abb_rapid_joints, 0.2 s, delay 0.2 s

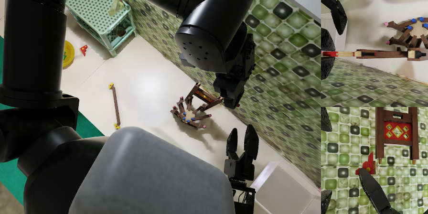R joints 0 -90 59 -159 41 46 -23, 357 -138 305, 86 50 -9, 8 4 100, 92. L joints 63 151 82 -108 -75 -56 5, 386 -74 328, 7 -50 -87, 99 14 0, 7. Camera 160 37 851, 11 10 -99, 67 -74 0
T_ROB_R: MoveAbsJ [0.4,-89.9,58.9,-158.6,41.0,45.7,-23.1], vmax, fine, tool0;
T_ROB_R: g_MoveTo 91.7;
T_ROB_L: MoveAbsJ [63.2,151.0,81.7,-108.3,-75.2,-56.0,4.8], vmax, fine, tool0;
T_ROB_L: g_MoveTo 7.5;

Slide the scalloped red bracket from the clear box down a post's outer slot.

T_ROB_R: g_MoveTo 92.0;
T_ROB_L: MoveAbsJ [63.2,150.2,81.3,-109.3,-76.8,-56.3,6.1], vmax, fine, tool0;
T_ROB_L: g_MoveTo 0.0;
